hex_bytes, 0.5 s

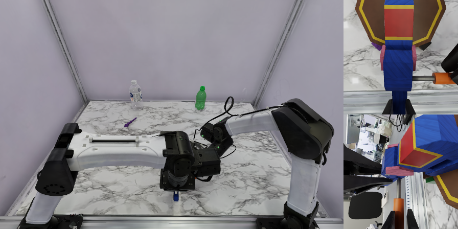R 86 542 319, -73 29 -62, 2 92 40, 11. L 22 536 275, -1 97 25, 100 1 -3, 16. Camera 659, 1 64 77, 100 -1 0

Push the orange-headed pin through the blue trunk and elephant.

78B7EF7B27E584581DFFF8087F680F803800801FFF
